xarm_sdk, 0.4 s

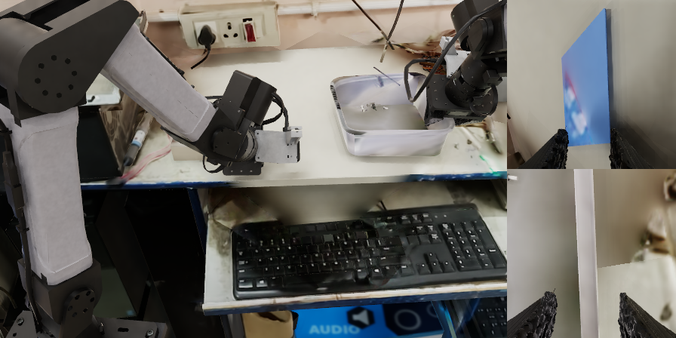R 454 -201 45, 40 17 -90, 10 -99 -14, 42. L 393 142 22, 74 2 -67, -67 -4 -74, 29. Camera -245 2 556, 73 15 -67, 13 -99 -8
right.set_servo_cartesian([454.2, -200.8, 45.3, -171.3, -24.0, 2.1])
right.set_gripper_position(383)
left.set_servo_cartesian([393.1, 141.8, 22.0, -131.9, -0.9, -87.9])
left.set_gripper_position(264)

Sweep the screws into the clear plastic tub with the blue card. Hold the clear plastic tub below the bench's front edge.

right.set_servo_cartesian([439.0, -206.8, 97.6, -172.0, -23.4, 1.9])
right.set_gripper_position(395)
left.set_servo_cartesian([359.1, 134.1, 68.1, -130.7, -2.5, -88.0])
left.set_gripper_position(268)
